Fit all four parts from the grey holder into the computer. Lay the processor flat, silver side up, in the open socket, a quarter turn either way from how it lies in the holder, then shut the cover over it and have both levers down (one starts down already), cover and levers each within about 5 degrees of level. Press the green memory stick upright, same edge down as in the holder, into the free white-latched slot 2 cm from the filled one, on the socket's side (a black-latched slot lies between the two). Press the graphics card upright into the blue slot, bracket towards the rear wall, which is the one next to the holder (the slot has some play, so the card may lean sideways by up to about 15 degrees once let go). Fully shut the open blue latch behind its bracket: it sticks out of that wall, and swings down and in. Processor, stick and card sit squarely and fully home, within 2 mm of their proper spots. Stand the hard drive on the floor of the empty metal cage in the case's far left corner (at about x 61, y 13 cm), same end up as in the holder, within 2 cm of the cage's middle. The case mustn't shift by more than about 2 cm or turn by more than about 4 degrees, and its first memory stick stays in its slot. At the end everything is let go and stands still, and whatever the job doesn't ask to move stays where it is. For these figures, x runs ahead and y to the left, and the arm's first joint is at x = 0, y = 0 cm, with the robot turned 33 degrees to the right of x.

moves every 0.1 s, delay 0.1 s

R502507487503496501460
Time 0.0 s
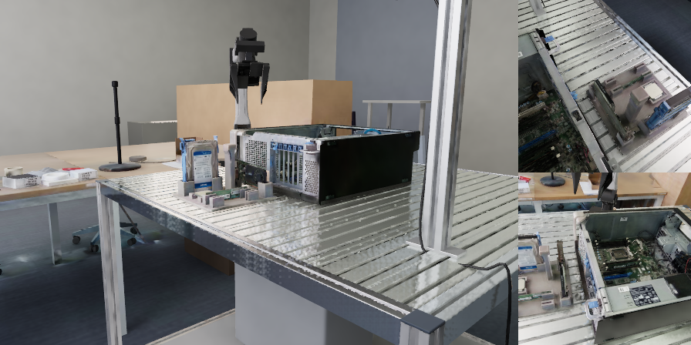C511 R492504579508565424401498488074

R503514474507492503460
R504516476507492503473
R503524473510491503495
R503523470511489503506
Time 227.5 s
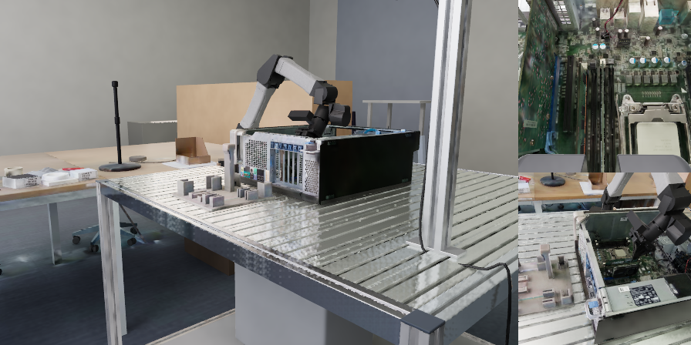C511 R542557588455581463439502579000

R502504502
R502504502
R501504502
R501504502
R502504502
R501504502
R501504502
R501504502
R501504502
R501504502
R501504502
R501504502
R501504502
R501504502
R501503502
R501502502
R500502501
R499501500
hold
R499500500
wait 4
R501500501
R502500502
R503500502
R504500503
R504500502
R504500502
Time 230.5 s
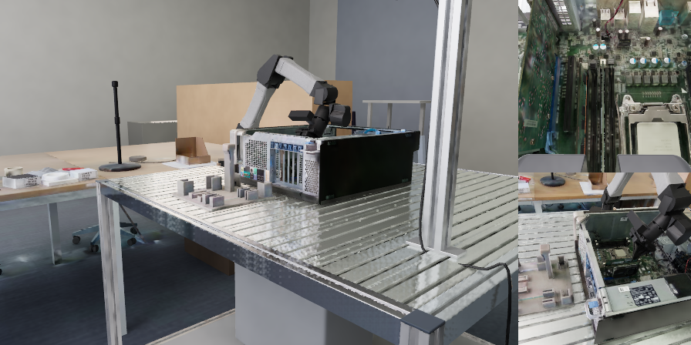C511 R542557588454581462439503579000

R504500501
R504500501
R504500502
R504499501
R504500501
R504500501
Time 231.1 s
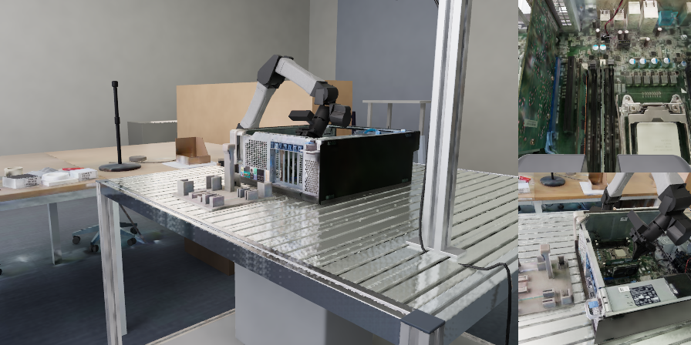C511 R542557588454580462439503579000

R504499501
R503499501
R503499501
R504499501
R503499501
R502498500
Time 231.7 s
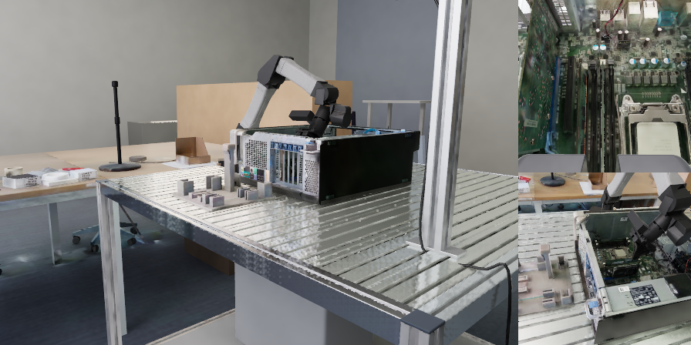C511 R542557588454580462439502579000

R499497499
R499496499
R499495499
R499495499
R500495499
R499495499
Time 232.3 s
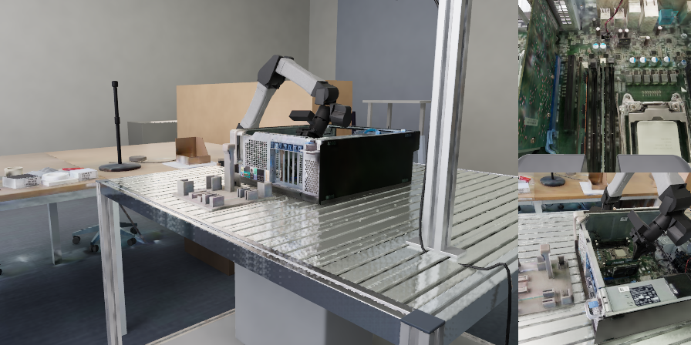C511 R543557588454581463439502579000

R499496498
R499497499
R500497499
R500498499
R500498499
R499499499
R499500499
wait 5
R499500500501500499514
R499500500501500499512
R499500500500500500510
R494496495497499503500
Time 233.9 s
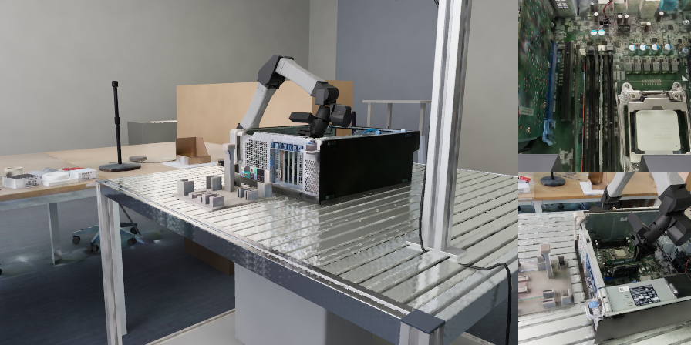C511 R544559590458584467439501579013

R493495493496499504500
R494495493495499503500
R495495493495500503500
R495495495496500502500
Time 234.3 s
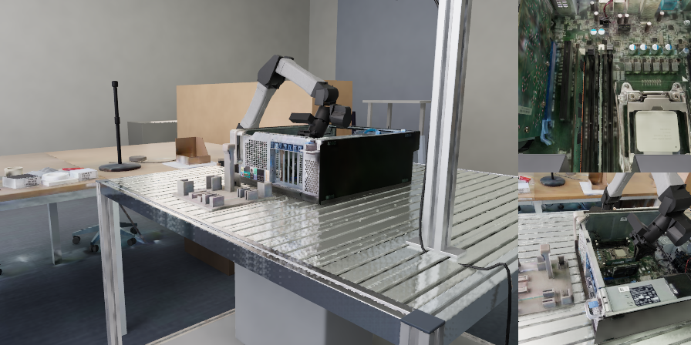C511 R544559590457584466439501579011

R497495496
R499495498
R500496499
R501496500
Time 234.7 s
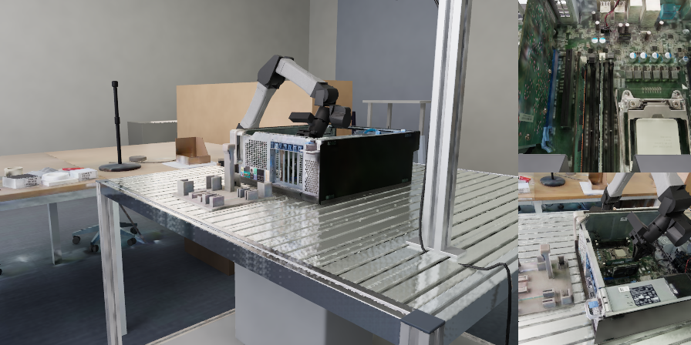C511 R543559589455582464438501579011

R501497500
R501496500
R501497500
R501497500
R501497500
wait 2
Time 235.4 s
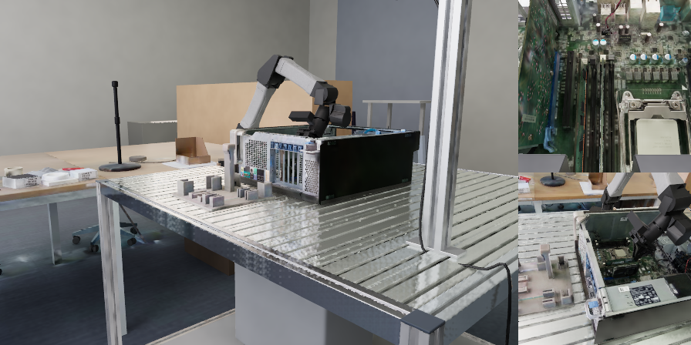C511 R543558588455582463438502579011

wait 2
R499497499
R498493497500501500500
R497486497
R499481495
R503472493498501497500
R504466493498501497500
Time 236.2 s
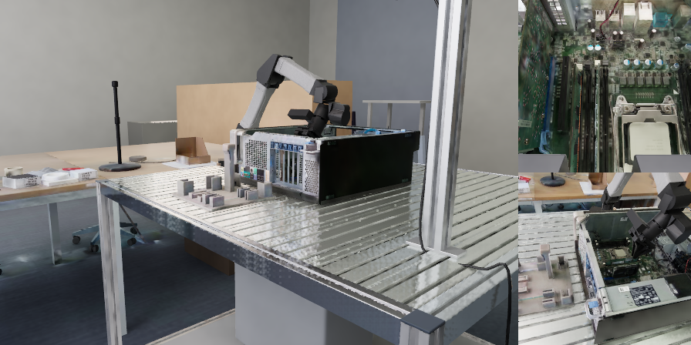C511 R541555589454581465439500579011

R506463496498500496500
R508464500498500496500
R506473514502499494500
R506483524504499492500
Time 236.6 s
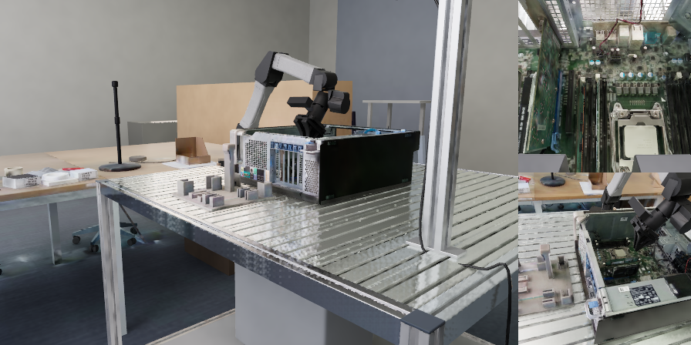C511 R541545589454582465439500579011

R505491530506499491500
R504499526506499495500
R504503524507499496500
R504504522507499497500
